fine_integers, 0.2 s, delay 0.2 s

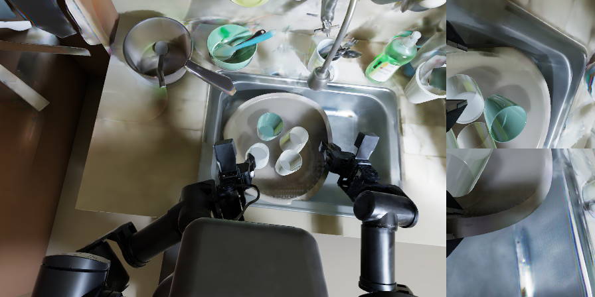R 441 -294 65, 69 25 -68, 9 -96 -26, 21. L 339 -6 155, 67 -6 -74, 19 -95 26, 56. Camera 138 31 985, 27 2 -96, 12 -99 2
44130,-29409,6468,-26456,315,-10889,2079,33855,-580,15468,27500,4110,10410,5557

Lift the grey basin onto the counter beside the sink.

44386,-31076,6459,-26521,354,-10926,6,33862,-569,15467,27498,4124,10414,5556
